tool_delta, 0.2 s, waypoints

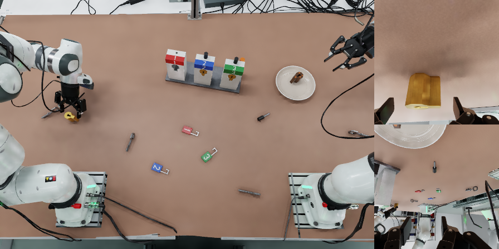R 565 782 514, -75 50 -43, 50 -1 -87, 48. L -582 1000 385, -25 70 -67, 94 1 -34, 89. Camera 1043, -2 95 32, 100 2 0

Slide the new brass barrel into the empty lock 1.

R500500500500500500501 L500500500500500500460
